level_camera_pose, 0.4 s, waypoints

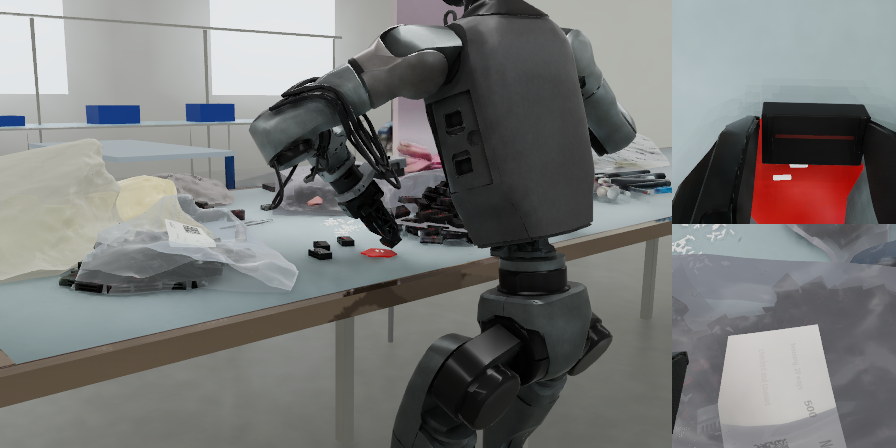R 278 58 1323, -71 60 38, 49 2 87, 82. L 84 211 1082, 59 79 19, 35 -4 -94, 37. Camera 242, 0 18 98, 100 0 0
R570514581429560538549502587082 L521553521559579519535496406037

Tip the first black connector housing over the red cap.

L520552522577554534541499409027
